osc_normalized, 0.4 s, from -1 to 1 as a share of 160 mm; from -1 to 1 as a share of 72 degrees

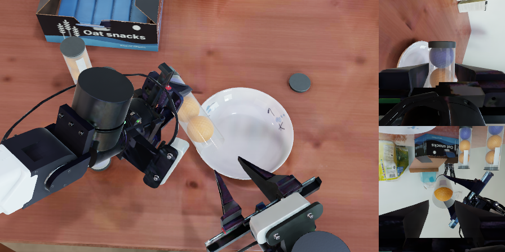R 214 -48 171, 83 53 -16, -54 84 0, 37. L 324 28 169, 64 -58 -50, 32 -40 86, 41. Camera -3 6 741, 44 1 -90, 4 -100 1

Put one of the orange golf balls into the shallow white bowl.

[0.082, 0.067, -0.010, 0.000, 0.002, -0.002, 0.18, 0.000, 0.000, 0.000, 0.000, 0.000, 0.000, 1.00]
